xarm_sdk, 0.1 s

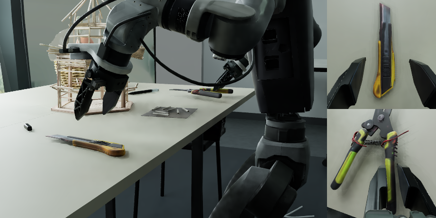R 210 -314 27, 63 27 -73, 13 -96 -24, 14. L 257 335 66, 49 -11 -87, -22 -98 -1, 59. Camera -128 922 199, 38 -91 -18, -92 -39 0
right.set_servo_cartesian([209.6, -314.0, 27.1, -161.6, -39.6, -4.0])
right.set_gripper_position(140)
left.set_servo_cartesian([257.1, 335.0, 66.2, -179.6, -30.0, -13.0])
left.set_gripper_position(601)

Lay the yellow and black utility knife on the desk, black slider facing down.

right.set_servo_cartesian([210.8, -311.5, 15.7, -161.6, -39.4, -3.9])
right.set_gripper_position(0)
left.set_servo_cartesian([260.4, 334.1, 53.0, -179.5, -30.0, -11.4])
left.set_gripper_position(615)
